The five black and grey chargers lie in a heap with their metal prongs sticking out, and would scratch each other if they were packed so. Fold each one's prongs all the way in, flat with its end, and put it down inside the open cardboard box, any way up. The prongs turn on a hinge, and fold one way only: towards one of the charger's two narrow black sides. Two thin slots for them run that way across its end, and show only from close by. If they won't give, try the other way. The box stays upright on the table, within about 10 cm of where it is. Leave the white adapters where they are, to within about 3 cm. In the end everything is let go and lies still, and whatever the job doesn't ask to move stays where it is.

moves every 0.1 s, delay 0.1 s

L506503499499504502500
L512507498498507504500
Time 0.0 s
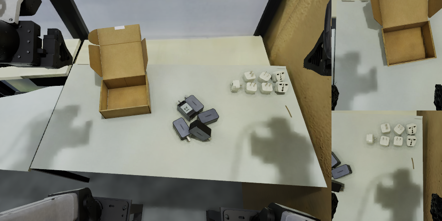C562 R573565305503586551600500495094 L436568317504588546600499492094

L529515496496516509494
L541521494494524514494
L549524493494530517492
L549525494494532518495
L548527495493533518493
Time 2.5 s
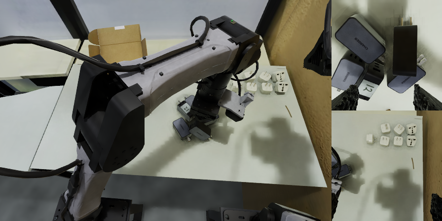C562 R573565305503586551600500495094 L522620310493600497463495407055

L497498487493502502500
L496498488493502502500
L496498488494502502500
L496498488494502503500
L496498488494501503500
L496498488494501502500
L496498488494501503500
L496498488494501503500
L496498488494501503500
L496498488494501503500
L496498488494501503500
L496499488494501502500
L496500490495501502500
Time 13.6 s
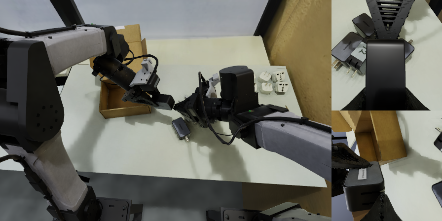C562 R502616314421550536545587479000 L491617318573562471463499407029

L506496498498500497490
L506496498498500497490
R506496498 L492493505503496507490
R512493495 L477490512507493516490
R527484488502500498500 L459487530512485525490
R541475482504500496500 L443488547517478532490
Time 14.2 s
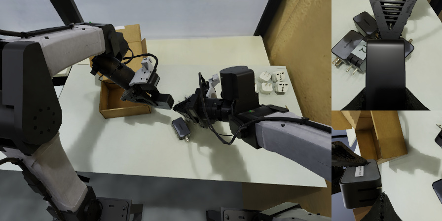C562 R503615312420550535545587479000 L488615319569568475467499406029

R553469478511498489500 L432487561520472534490
R555472474515496482500 L429486568522469535490
R551478475519494476500 L431482571526468531490
R546479478522492472500 L432477575530468529490
R543481481524491468500 L447495563529474522490
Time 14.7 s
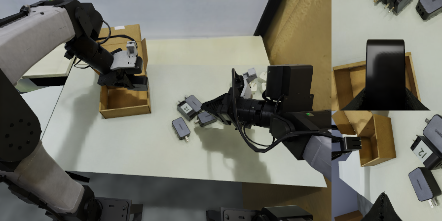C562 R522605307428553545556582494000 L468612334548588504494508401029

R544483484524492465500 L461512552527480516490
R545483486524492463500 L484533535519489511490
R546482487524492463500 L499544528513494508490
R546481487523492462500 L505541531512496507490
R546481486522492461500 L509542533511497506490
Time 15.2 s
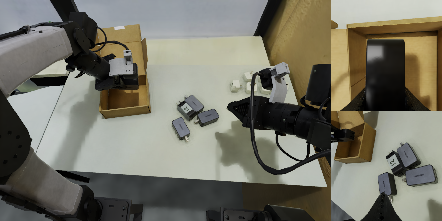C562 R539598303446560558582551524000 L462623340535591522507521402029

R544480486521492461500 L504543530509497506490
R543480486519492461500 L498543527507497506490
R534483488515494468500 L493534523507496507490
R526486490511495474500 L492528521507496507490
R515490492506496482500 L492519519506497507490
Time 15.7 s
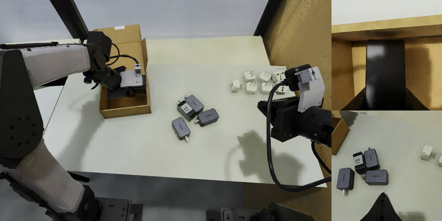C562 R552594300463562569592511539000 L464637341535591521506520402029

R510491494504498488500 L493514518505497506490
R507490495502500492500 L493509520506497507514
R507490495502502494500 L493504522507498507511
R507490495501502494500 L493504522507498507508
R507490496501502495500 L493505521506498507500
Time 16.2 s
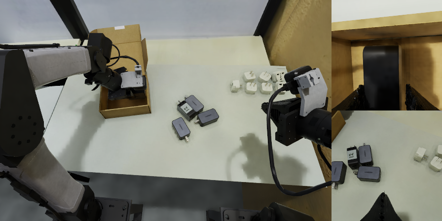C562 R553594300464563569590505542000 L464637341535591522506521402040

R507490496501503495500 L493505521506498507500
R507490496501503496500 L493505521506498507500
R507490496501503496500 L493483521509497506500
R506490496501503496500 L494462520512496505500
R506490496501503496500 L494446514510496505500
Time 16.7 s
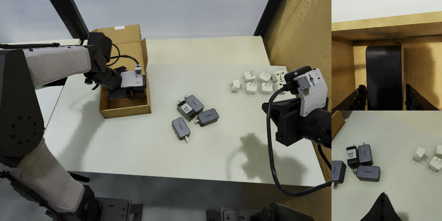C562 R553594300465563569590504542000 L464635343535591523506523403040

R506490496501503496500 L495432507509496504500
R506490496501503496500 L497434495500483504500
R506490496501503496500 L499447481489470503500
R505491497501502496500 L508475467480455501506
R504495498 L513495462477445500506
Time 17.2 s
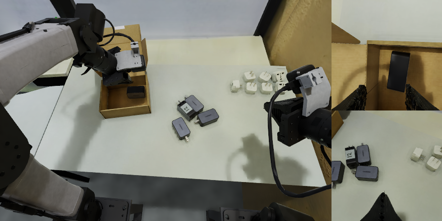C562 R554592299467563570591502541000 L467615342533590528519523404041

R503499498 L519505464479444501506
R502501499 L520508469482446502500
L521508474484449503500
L522507477487450504500
L524508478488450505506
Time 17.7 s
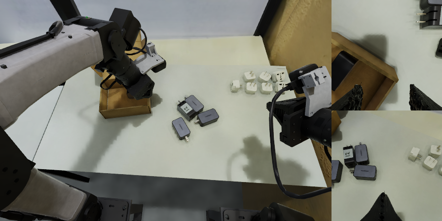C562 R555592299468564570591501541000 L482617326523596514570494429047

L526509479488451506506
L525509479489447508506
L525509480490443509500
L525508480492440511500
L524508480493438512500
